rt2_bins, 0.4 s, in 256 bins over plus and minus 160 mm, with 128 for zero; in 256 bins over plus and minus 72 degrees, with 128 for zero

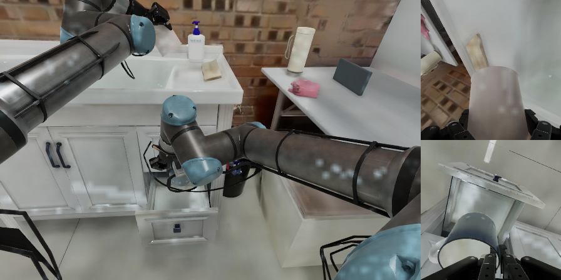R 449 52 392, 39 14 -91, -34 94 0, 8. L 731 75 749, 68 -53 -50, 21 80 -57, 79. Camera -102 -5 897, 81 -11 -58, -10 -99 5

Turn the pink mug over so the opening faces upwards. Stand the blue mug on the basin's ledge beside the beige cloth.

0 125 119 218 129 127 128 255 51 169 122 83 160 132 142
